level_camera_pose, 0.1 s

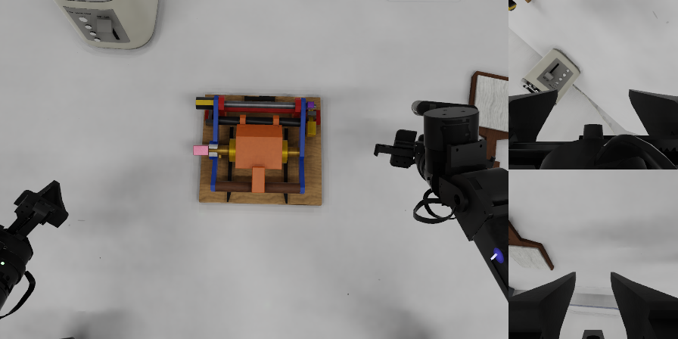R 290 660 208, 18 82 54, -98 10 18, 40. L -311 587 91, 0 64 77, -71 54 -46, 87. Camera 759, 0 97 24, 100 0 0
R572665302518582554402510518040 L422647273500564577429554454087

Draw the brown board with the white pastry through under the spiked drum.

R581666301516584553402507518040 L422647273500564577430554455088
